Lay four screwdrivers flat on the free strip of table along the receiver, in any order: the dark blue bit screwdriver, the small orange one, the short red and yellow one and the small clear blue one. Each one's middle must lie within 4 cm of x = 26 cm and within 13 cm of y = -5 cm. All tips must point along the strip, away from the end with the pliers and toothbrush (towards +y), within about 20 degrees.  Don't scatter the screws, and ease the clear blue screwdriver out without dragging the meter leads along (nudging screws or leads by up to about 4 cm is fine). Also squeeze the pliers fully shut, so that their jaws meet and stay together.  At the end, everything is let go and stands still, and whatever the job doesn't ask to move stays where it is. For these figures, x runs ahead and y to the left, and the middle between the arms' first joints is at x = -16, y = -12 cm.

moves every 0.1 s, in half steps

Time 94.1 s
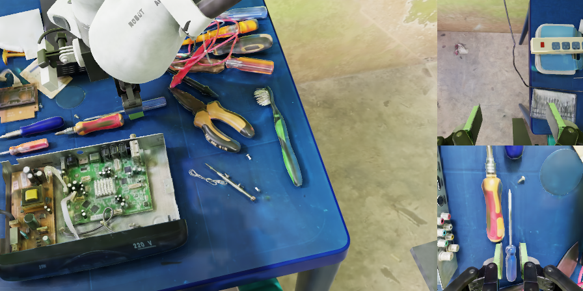C557 R463675378501600500470501595026e548535343 L330579319489588546596497528087e388534181

R504436499
R507408498
R512388495
R517378492
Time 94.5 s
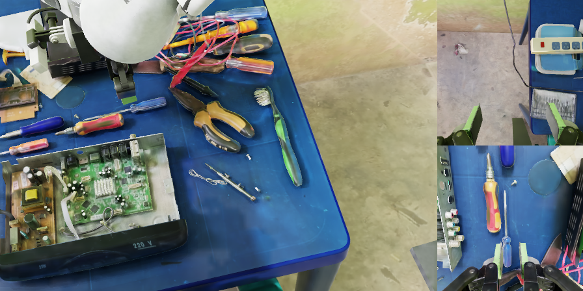C557 R462664379499600501470499595026e551531341 L330579319489588546596497528087e388534181

R518400488
R519424484
R517456484495498496500
R515476483495496496500
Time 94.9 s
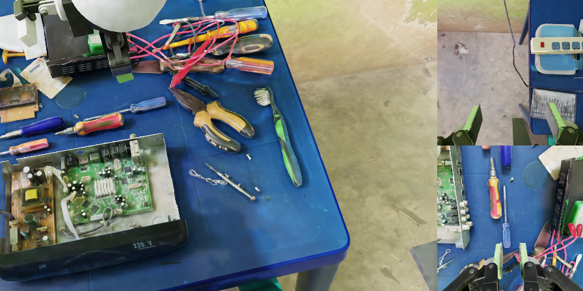C557 R462653379500600503471497596026e556526337 L330579319489588546596497528087e388534181

R512488485493496496500
R512492485492498498500
R510492486494498498500
R510492488494498498500
R508492488494498498500
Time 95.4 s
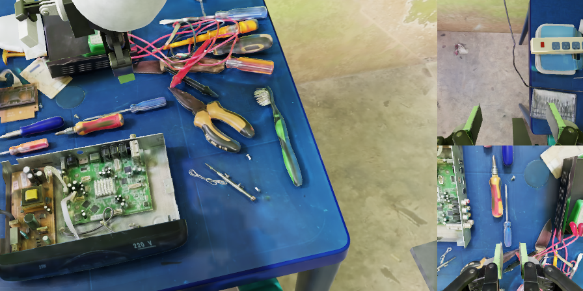C557 R463653379500600502470498596026e556525337 L330579319489588546596497528087e388534181

R508490488494498498500
R507490489
R506490493
R505494495
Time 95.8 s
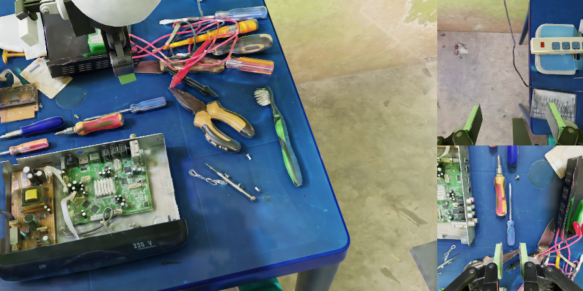C557 R464652378501600500470500595026e556525336 L330579319489588546596497528087e388534181

R503498497
hold
hold
hold
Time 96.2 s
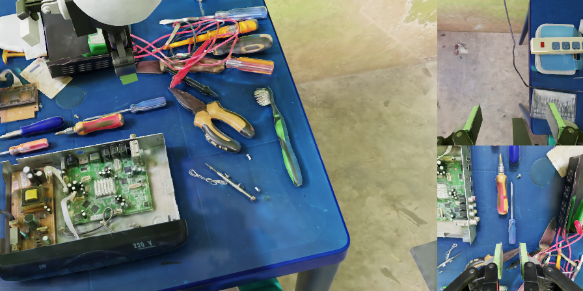C557 R464652377501600500470501595026e557524336 L330579319489588546596497528087e388534181

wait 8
R499502504
R499502504
hold
hold
hold
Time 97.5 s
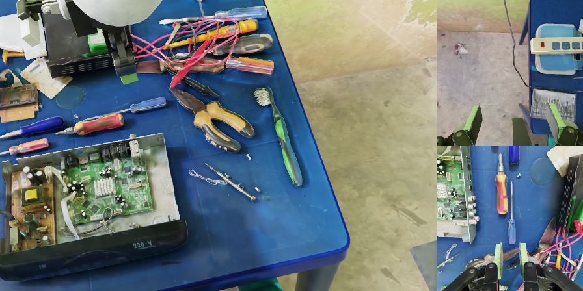C557 R464652377501600500470500595026e557524336 L330579319489588546596497528087e388534181

hold
hold
hold
hold
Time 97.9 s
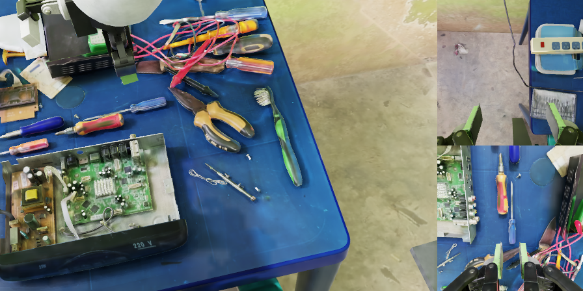C557 R464652377501600500470500595026e557524336 L330579319489588546596497528087e388534181

hold
hold
hold
hold
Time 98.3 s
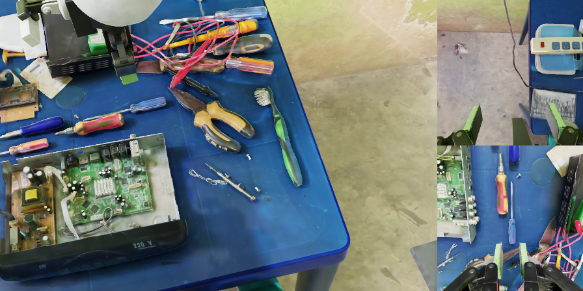C557 R464652377501600500470500595026e557524336 L330579319489588546596497528087e388534181

hold
hold
hold
hold
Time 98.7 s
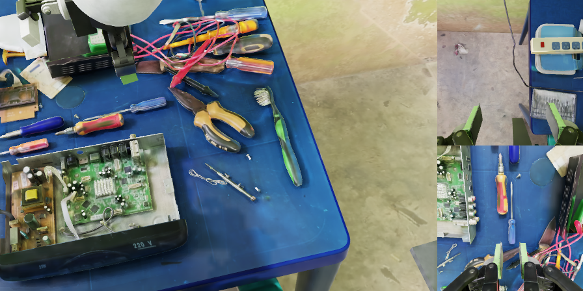C557 R464652377501600500470500595026e557524336 L330579319489588546596497528087e388534181

done
